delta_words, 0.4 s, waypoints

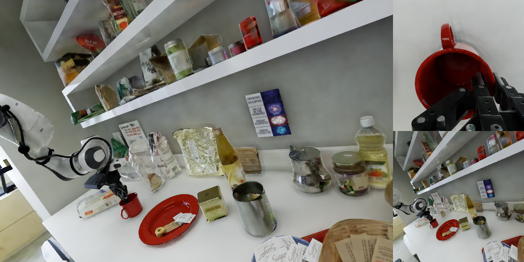R -541 407 816, -1 100 0, -82 -1 57, 11. Camera 477, -10 25 96, 93 37 0

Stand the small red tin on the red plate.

R down 2 near 1 tipright 1 open 27
